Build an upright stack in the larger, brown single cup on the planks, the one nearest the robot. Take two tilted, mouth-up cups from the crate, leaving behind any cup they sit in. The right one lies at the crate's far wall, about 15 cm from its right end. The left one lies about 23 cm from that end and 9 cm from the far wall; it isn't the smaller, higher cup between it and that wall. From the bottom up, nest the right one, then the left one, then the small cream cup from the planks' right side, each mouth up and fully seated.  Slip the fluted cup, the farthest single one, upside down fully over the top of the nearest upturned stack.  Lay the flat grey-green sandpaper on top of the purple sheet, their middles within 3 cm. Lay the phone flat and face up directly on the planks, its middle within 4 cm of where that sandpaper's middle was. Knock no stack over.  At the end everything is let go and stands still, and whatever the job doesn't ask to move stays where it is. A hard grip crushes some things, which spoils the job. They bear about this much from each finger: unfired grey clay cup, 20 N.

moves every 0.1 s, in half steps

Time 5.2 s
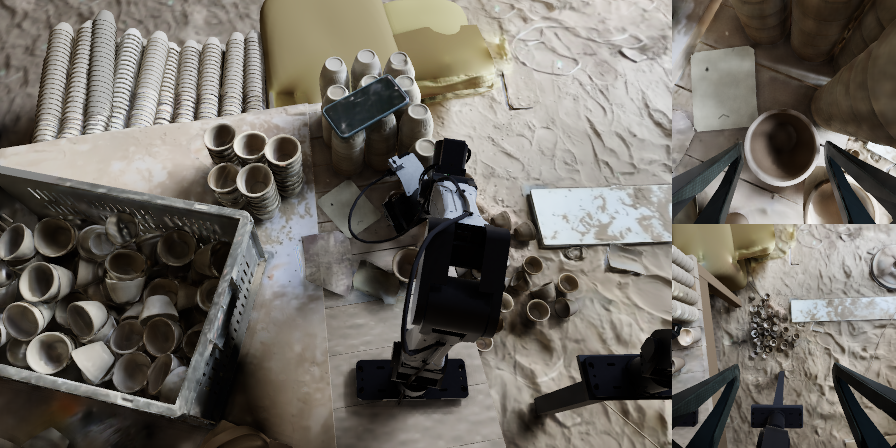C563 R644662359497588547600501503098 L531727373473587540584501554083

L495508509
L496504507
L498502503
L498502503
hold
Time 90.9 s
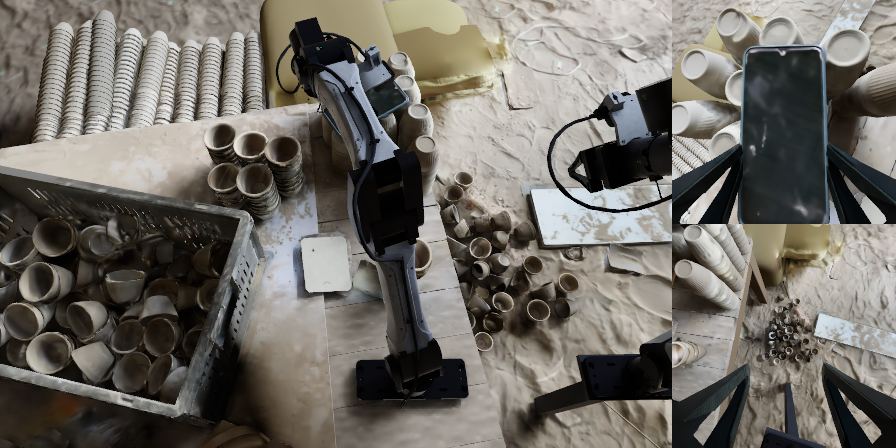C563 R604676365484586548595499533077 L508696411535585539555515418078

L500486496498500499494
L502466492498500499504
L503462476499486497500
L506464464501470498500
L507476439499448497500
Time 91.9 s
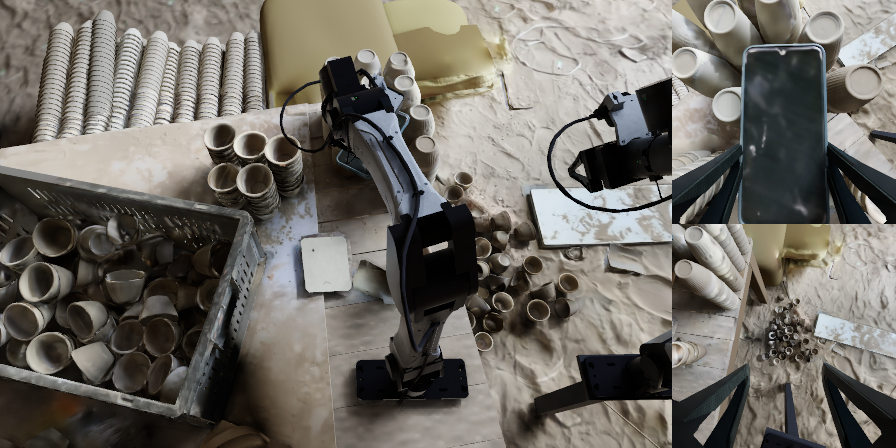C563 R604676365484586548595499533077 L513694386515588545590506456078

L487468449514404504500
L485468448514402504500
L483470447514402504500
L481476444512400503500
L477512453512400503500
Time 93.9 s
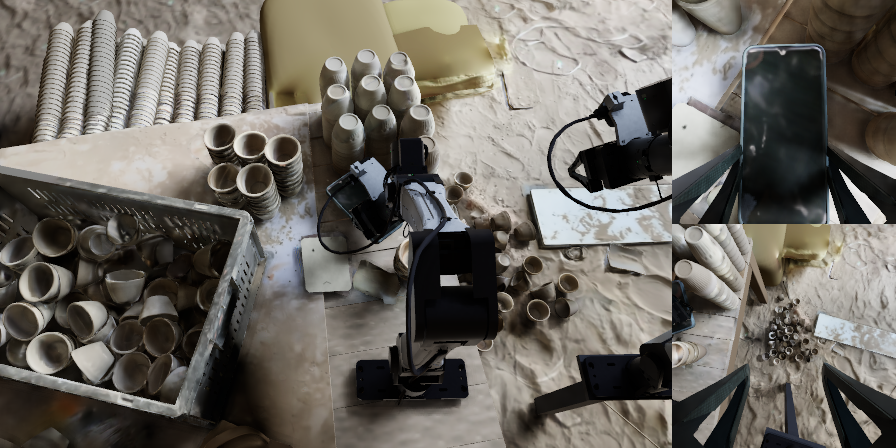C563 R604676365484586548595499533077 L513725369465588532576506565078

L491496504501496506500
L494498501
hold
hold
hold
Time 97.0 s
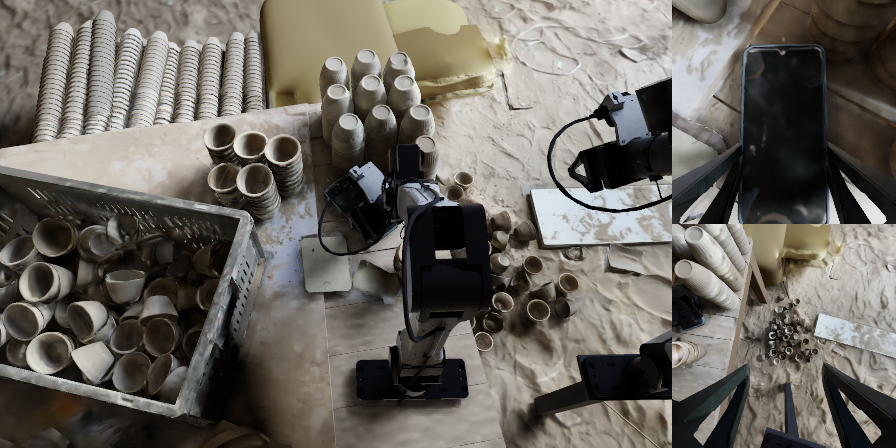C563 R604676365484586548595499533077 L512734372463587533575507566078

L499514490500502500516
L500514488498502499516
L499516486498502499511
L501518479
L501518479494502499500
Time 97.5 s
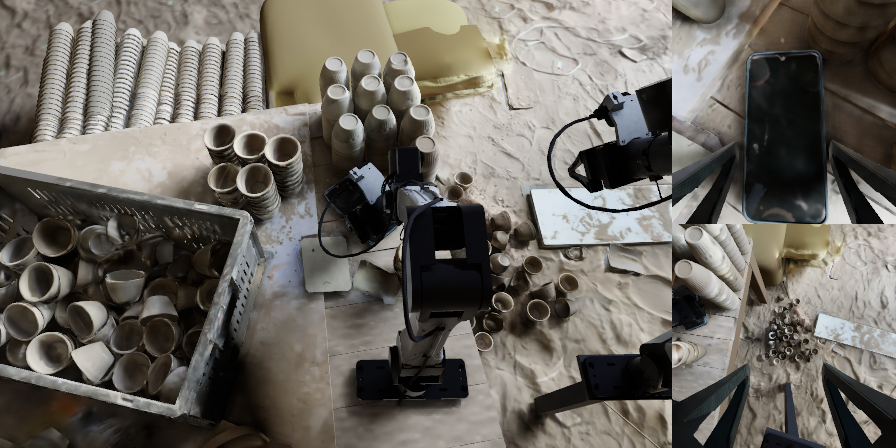C563 R604676365484586548595499533077 L512734372462586534575507566093

L501510487
L502506492
L502506492
L502504492
L502504492
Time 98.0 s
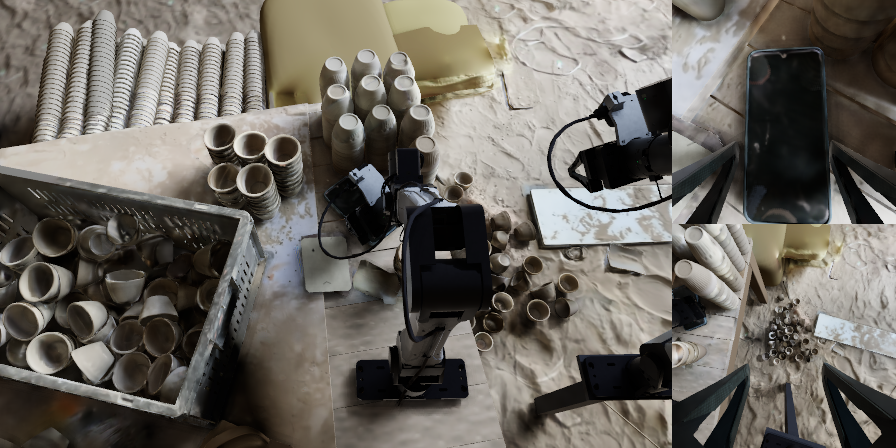C563 R604676365484586548595499533077 L512735372463586534575506566093

L502504492
L502504492
L502504492
L502504492
L502504492
L501504494
L501504494
L501504494
L500504496
L500502496
L500502496
L500502496
L501502498
L501502498
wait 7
L501482498
L499462497
L499434497
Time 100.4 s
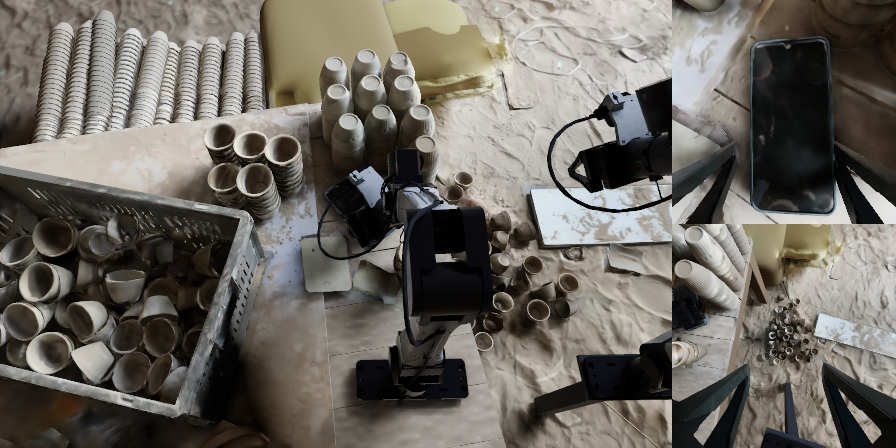C563 R604676365484586548595499533077 L512734368464588530576509565093

L499404509
L498380515510506499500
L499368513511510497500
L501368491505524491500
L503368472500534488500
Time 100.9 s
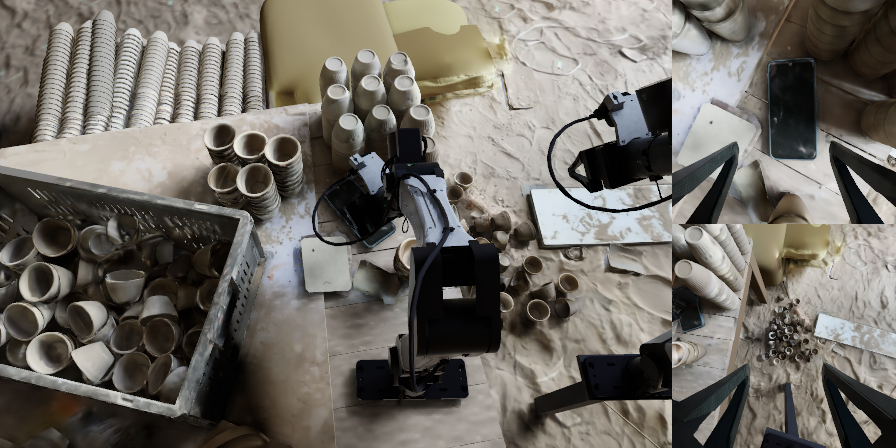C563 R604676365484586548595499533077 L513716364469591528581509558093

L507370455495542485500
L513370449494548482500
L517378449493550481500
L517386449492550483500
L517408461495544485500
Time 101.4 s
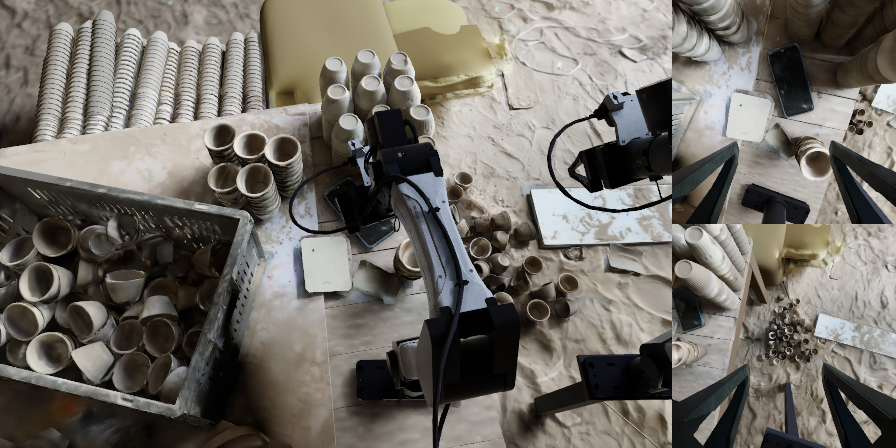C563 R604676365484586548595499533077 L514694352487596524594504535093

L515426472497536489500
L511450490504524493500
L506462506510514499500
L500472519515506502500
L495470527520502503500
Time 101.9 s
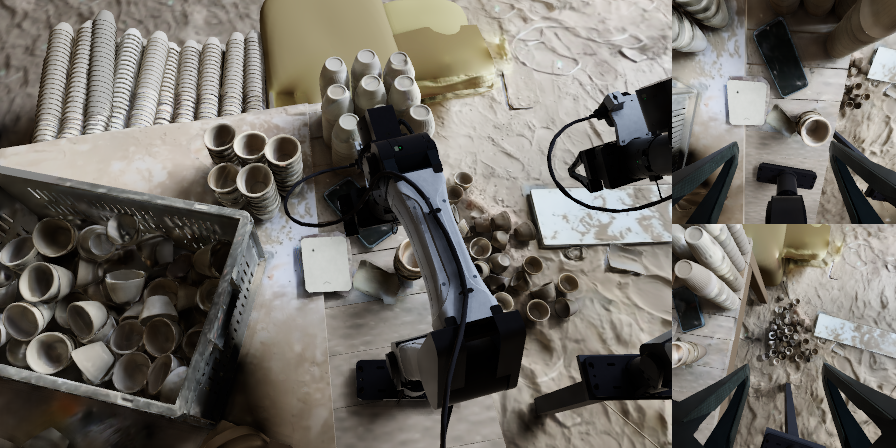C563 R604676365484586548595499533077 L516690346496599517597500523093

L492470532521500504500
L491470534523498505500
L491472534521498504500
L492478528517498503500
L493486519511498502500
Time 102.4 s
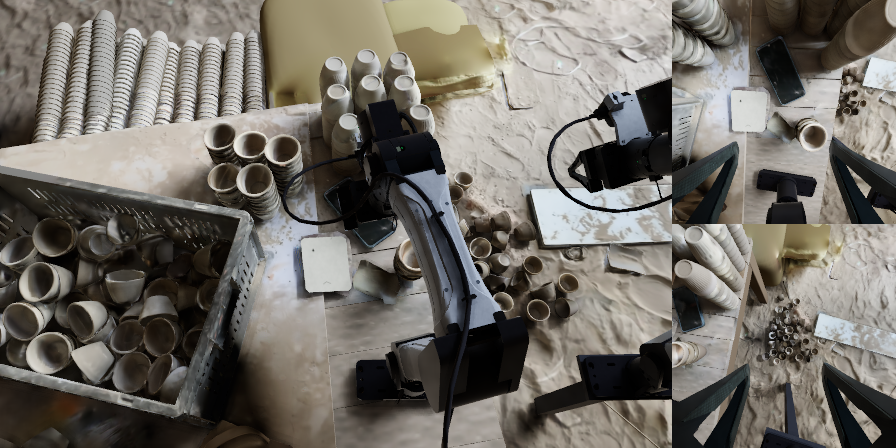C563 R604676365484586548595499533077 L516687349495597524598500522093

L496496510
hold
hold
hold
hold
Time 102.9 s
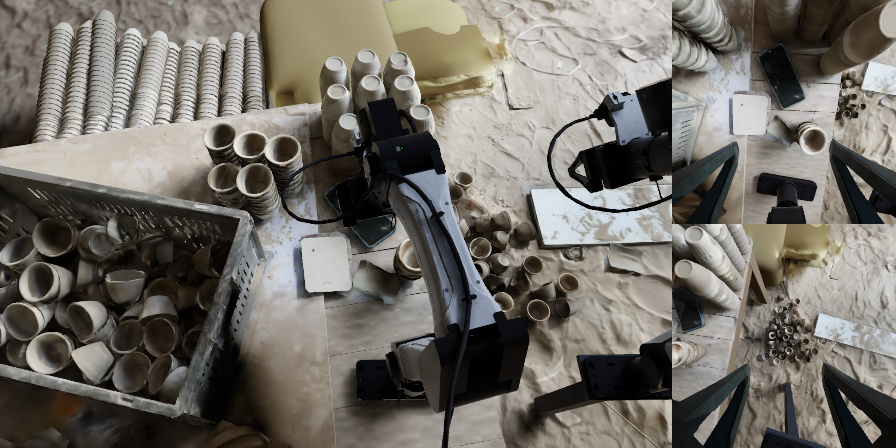C563 R604676365484586548595499533077 L515686350494596526597500522093

hold
hold
hold
hold
hold
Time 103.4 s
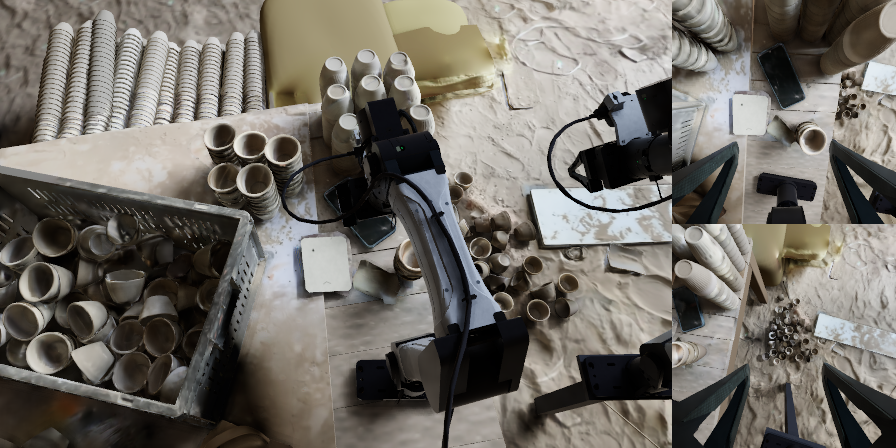C563 R604676365484586548595499533077 L515686350494596526597500522093

hold
hold
hold
hold
hold
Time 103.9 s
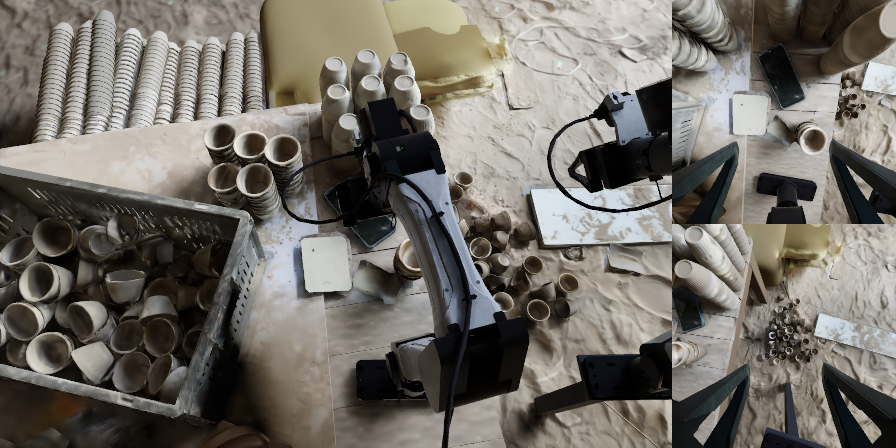C563 R604676365484586548595499533077 L515686350494596526597500522093

done
